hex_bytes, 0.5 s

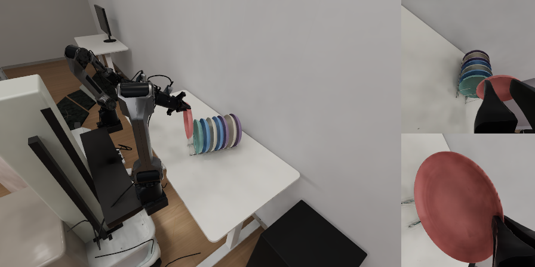R -63 493 799, 77 52 38, 58 -81 -8, 4. L -259 521 1018, 96 27 -4, 21 -83 -51, 32. Camera 805, 0 64 77, 100 0 0

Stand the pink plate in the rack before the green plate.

7FC7F77FE8008047FBFFF802805802800800800ACA
